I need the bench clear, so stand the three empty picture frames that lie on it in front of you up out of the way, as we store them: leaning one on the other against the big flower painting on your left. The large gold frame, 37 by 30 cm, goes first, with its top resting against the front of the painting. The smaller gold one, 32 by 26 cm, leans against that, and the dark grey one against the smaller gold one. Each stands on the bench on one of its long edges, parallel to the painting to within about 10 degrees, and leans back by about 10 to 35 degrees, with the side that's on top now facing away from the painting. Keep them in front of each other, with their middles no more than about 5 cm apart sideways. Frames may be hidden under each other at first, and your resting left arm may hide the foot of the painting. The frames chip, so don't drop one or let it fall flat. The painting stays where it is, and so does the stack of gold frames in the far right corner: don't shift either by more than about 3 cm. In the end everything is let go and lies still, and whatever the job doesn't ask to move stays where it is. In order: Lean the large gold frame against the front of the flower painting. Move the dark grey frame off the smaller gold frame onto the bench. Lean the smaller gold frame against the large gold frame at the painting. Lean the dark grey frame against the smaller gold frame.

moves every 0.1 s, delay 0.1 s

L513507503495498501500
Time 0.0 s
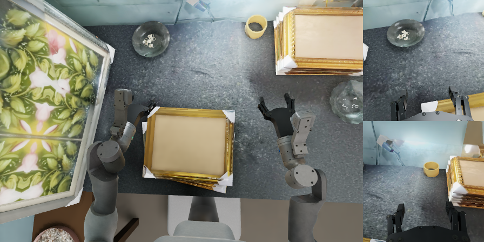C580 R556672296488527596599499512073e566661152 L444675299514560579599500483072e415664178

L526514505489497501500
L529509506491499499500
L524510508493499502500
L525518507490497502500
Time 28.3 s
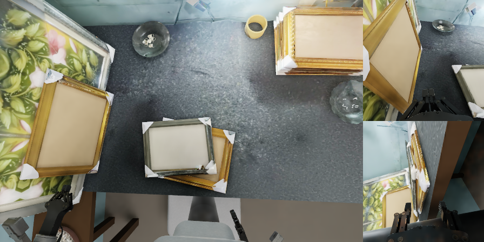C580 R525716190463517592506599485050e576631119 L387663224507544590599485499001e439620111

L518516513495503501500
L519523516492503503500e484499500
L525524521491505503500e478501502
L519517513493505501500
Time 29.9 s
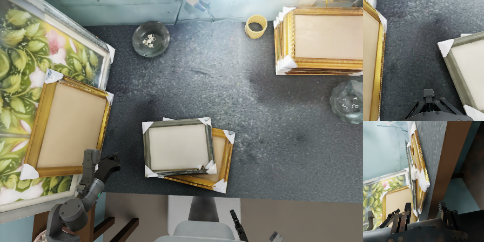C580 R525716190463517592506599485050e576631119 L415694249512576564599497484000e402630128

L514513511495503502500
L512514509495503502500
L513512510496503501500
L509511507496502501500
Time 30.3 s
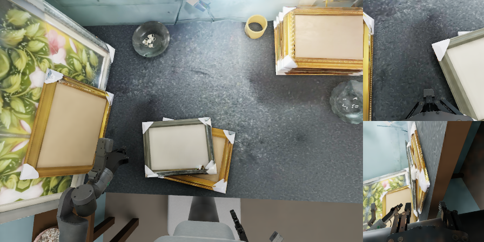C580 R525716190463517592506599485050e576631119 L420699254513580559598499480000e398638138

L508509506497501501500
L505506502e491500511
L504505501498501501500e489497510
L503507500497502502500
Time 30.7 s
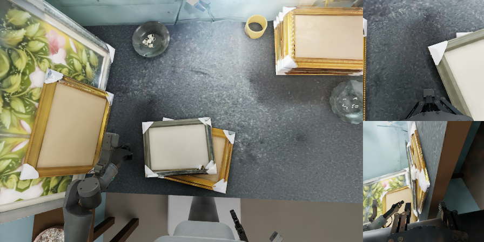C580 R525716190463517592506599485050e576631119 L423702257513581557598499479000e396641143

L504507502497502501500
L505507502
L504507502498501501500
L503505500e490496510
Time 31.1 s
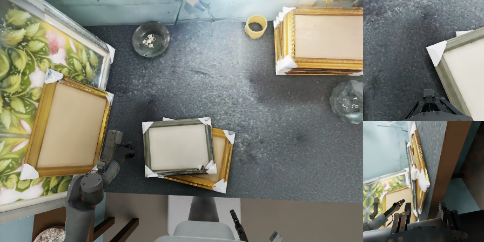C580 R525716190463517592506599485050e576631119 L424704258513583554597500477000e394642147

L501503499e490494507
L499503498
L500504497
L500502497
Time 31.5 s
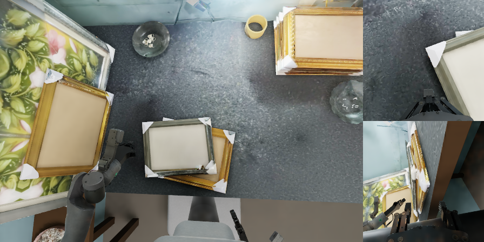C580 R525716190463517592506599485050e576631119 L425704259513583554597500477000e392641149

L500502497
L500502498
L500502498
L500502498
L500502497
L501502497
L501502498
L500502498
L500502498
L500502497
L500502497
L500512496
L500521496498500501500
L501528493497500501500
L501527495
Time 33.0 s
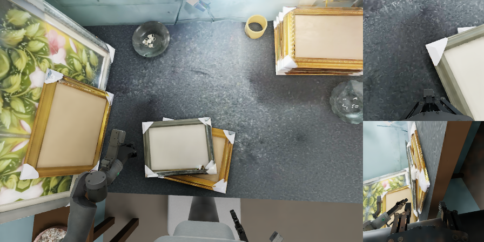C580 R525716190463517592506599485050e576631119 L424710259512584553597500477000e392641150

L511521495e500504505
L521515496e504509507
L530507499
L534504500
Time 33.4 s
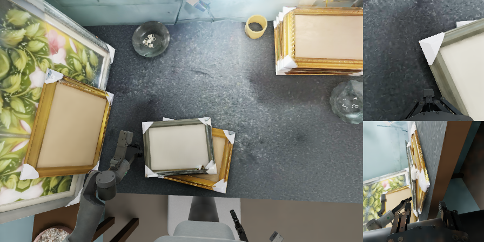C580 R525716190463517592506599485050e576631119 L429716258511584553597501478000e393644151

L537501501
L539500501
L538500502
L539499502e515516513
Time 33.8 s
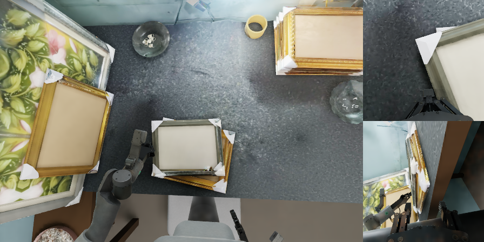C580 R525716190463517592506599485050e576631119 L442716259511584553598501478000e400651154

L524480503e508510511
L509461503499501500500
L511469516500498500540
L523486524500496500540e529524528
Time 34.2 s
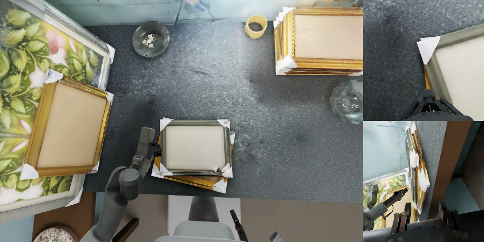C580 R525716190463517592506599485050e576631119 L449708260511585551598501478004e406656158

L530496526499496499540e531523534
L520498518500499500540
L521499517499498500530
L524501520498497501518
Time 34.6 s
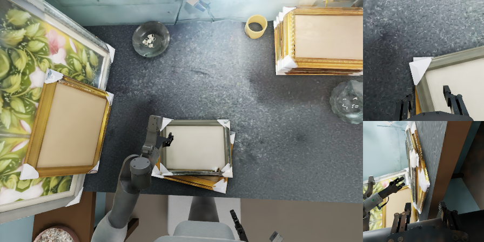C580 R525716190463517592506599485050e576631119 L458706269508585551599500483060e417664168

L532499525499497499505e529511532
L521500518
L521500518500498500500
L524501521499497501500
